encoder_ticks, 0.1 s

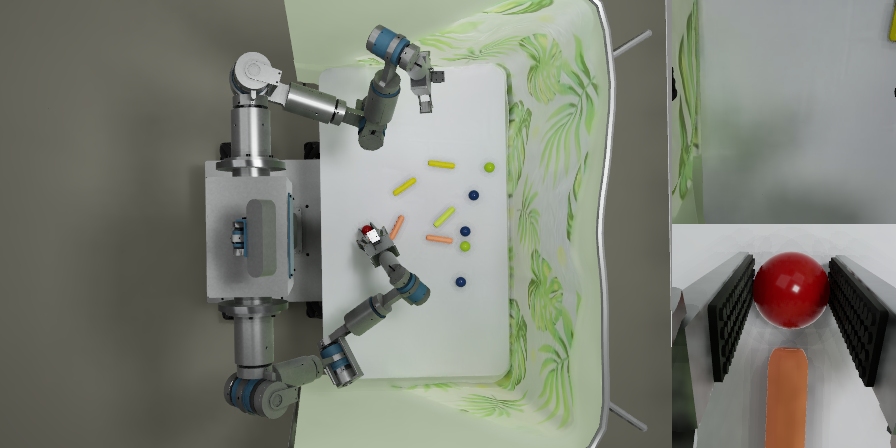R joints 136 -93 -125 -75 49 108 -69, 309 7 23, -17 35 -92, 89 45 0, 33. L joints 13 106 61 102 61 -141 -124, 458 385 333, 28 2 -96, 2 -100 -2, 92. Camera 163 26 1991, 2 0 -100, 100 -2 2
3600,995,624,1193,2606,3274,1260,33,2193,3249,2738,3213,2746,449,639,92

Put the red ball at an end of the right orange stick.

3603,1000,621,1191,2611,3273,1265,23,2193,3249,2738,3213,2746,449,639,92
